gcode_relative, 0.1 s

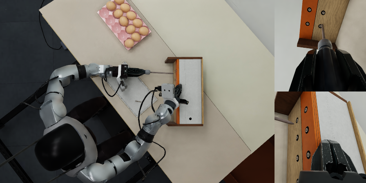R 475 -53 130, 79 35 -50, 60 -57 56, 0. L 375 93 69, 80 -59 -7, -18 -13 -98, 26. Camera 288 -3 1221, 2 3 -100, 83 -56 0

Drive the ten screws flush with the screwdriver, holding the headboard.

T2 G91 G1 X-2.7 Y1.2 Z-0.1 A-1.0 B0.7 C0.2 S0.0
